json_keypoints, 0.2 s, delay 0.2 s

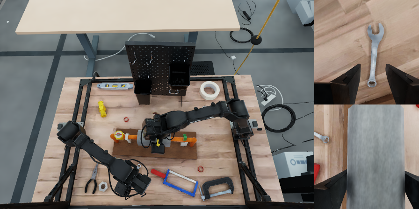R -48 8 122, 2 37 -93, 100 -7 -1, 66. L -222 120 61, 1 1 -100, 46 89 1, 33. Camera -314 -31 1029, 45 2 -89, 0 -100 -3
{"right": {"points": [-50.2, -36.4, 233.6, -90.7, 10.5, 122.3, -5.3, 4.9, 121.8]}, "left": {"points": [-223.8, 118.8, 180.7, -210.2, 143.2, 61.1, -234.6, 96.5, 60.4]}}

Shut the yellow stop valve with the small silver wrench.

{"right": {"points": [-51.2, -37.2, 242.1, -84.3, 8.9, 130.5, -12.7, 4.2, 130.3]}, "left": {"points": [-222.3, 124.1, 180.4, -208.6, 148.3, 60.8, -232.9, 102.4, 60.0]}}
